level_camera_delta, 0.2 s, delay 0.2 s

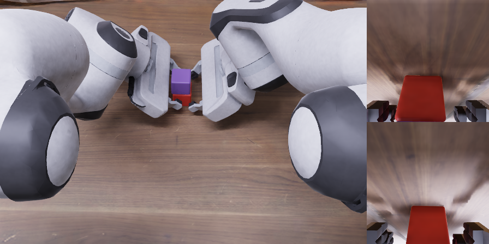R 24 762 605, -75 67 0, 0 0 -100, 78. L -14 759 609, 74 67 -2, 1 2 100, 78. Camera 795, 0 83 56, 100 0 0

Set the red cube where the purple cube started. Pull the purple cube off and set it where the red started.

R493509499500500500500 L494486500502499500500
